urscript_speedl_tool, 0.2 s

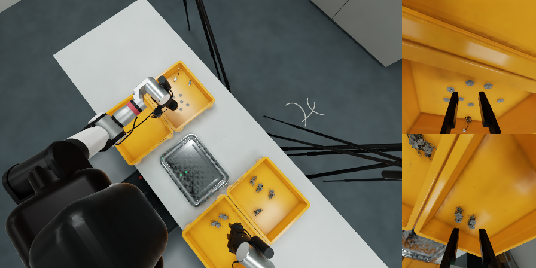R 142 910 -309, -1 100 0, -21 0 -98, 36. L -180 968 350, -5 100 -8, -86 0 51, 32. Camera 1019, 0 98 18, 100 0 0

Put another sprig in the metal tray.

speedl(in_tool([0.139, -0.081, -0.159, 0.01, -0.04, -0.68]), a=5) # right
rq_move(69) # right
speedl(in_tool([0.000, 0.000, 0.000, 0.00, 0.00, 0.00]), a=5) # left
rq_move(91) # left
